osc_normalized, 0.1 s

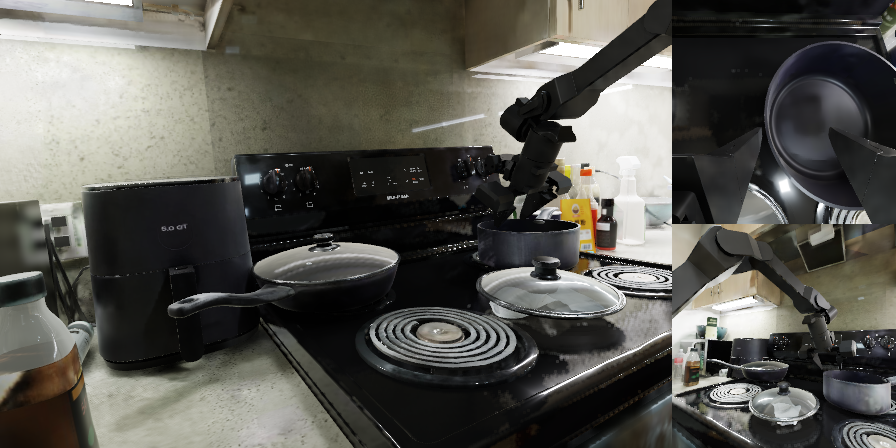R 482 -243 106, 48 -23 -84, -26 -96 11, 63. Camera 81 463 219, 82 -56 -13, -57 -82 -7

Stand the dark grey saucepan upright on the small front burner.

[0.021, 0.002, 0.000, 0.014, -0.001, -0.020, -0.47]
